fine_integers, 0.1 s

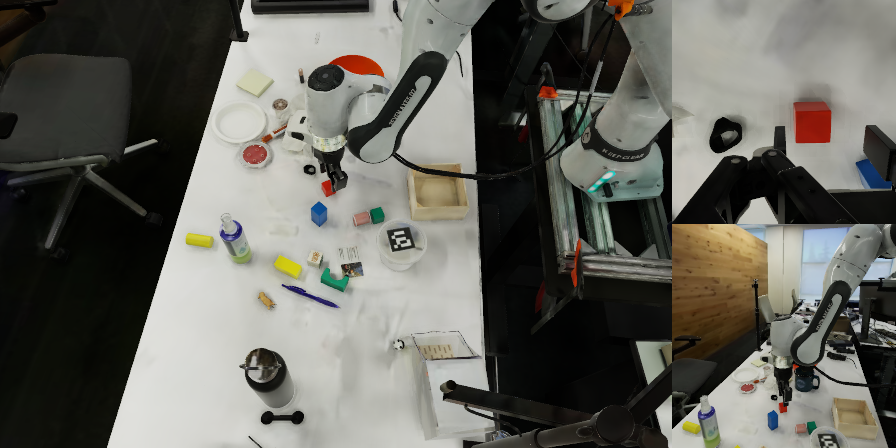R 600 37 62, -2 -2 -100, -54 84 0, 60. Camera 520 697 1056, 5 -47 -88, -99 -11 1
60043,3741,6193,8834,-29928,154,5993

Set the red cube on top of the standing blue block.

60530,3859,6171,9008,-30037,54,6018
